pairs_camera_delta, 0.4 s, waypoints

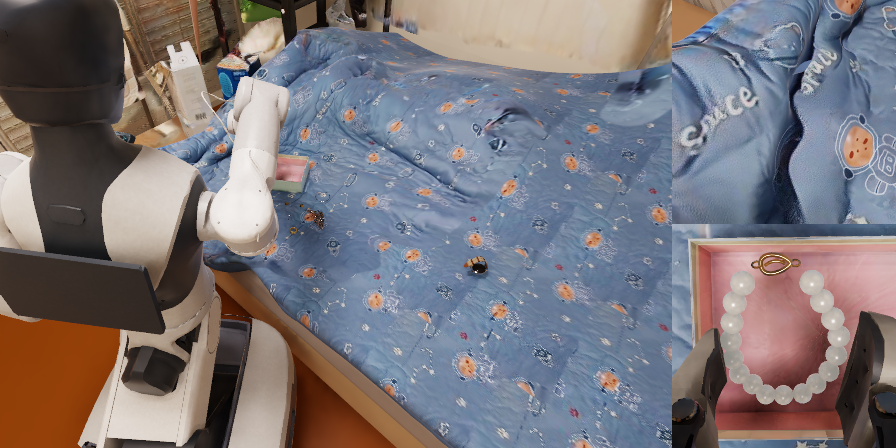R -243 -277 1416, 10 9 99, 99 12 -11, 55. L -604 -212 1280, 23 -52 82, 97 18 -16, 126. Camera 1012, 0 -66 -75

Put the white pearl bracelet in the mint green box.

R: position x=-15 y=+0 z=+0 rotation rx=+0.3 ry=-1.0 rz=-0.4 grip=-20
